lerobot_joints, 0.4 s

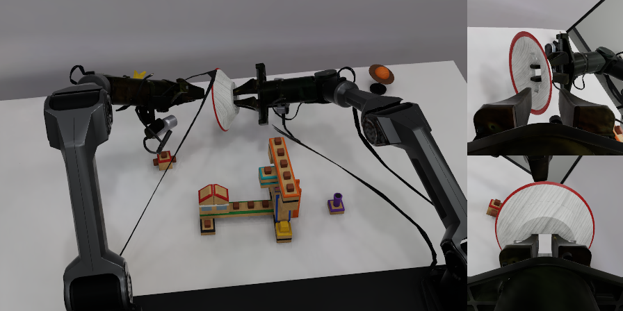R joints 12 163 -130 90 56 31, 546 37 122, 22 94 -26, 84 -5 54, 17. L joints 0 133 -92 -77 60 -109, 500 130 180, 33 -85 -42, -53 -53 66, 31. Camera -489 151 1047, 68 -7 -73, -11 -99 0
{"right_j1.pos": 12.1, "right_j2.pos": 162.8, "right_j3.pos": -129.5, "right_j4.pos": 90.3, "right_j5.pos": 56.2, "right_j6.pos": 31.3, "right_grip.pos": 17, "left_j1.pos": 0.3, "left_j2.pos": 133.0, "left_j3.pos": -91.6, "left_j4.pos": -77.2, "left_j5.pos": 59.7, "left_j6.pos": -108.6, "left_grip.pos": 32}

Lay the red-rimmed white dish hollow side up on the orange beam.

{"right_j1.pos": 12.1, "right_j2.pos": 162.8, "right_j3.pos": -129.5, "right_j4.pos": 90.3, "right_j5.pos": 56.2, "right_j6.pos": 31.3, "right_grip.pos": 27, "left_j1.pos": -0.1, "left_j2.pos": 133.6, "left_j3.pos": -92.6, "left_j4.pos": -77.2, "left_j5.pos": 60.9, "left_j6.pos": -109.6, "left_grip.pos": 30}
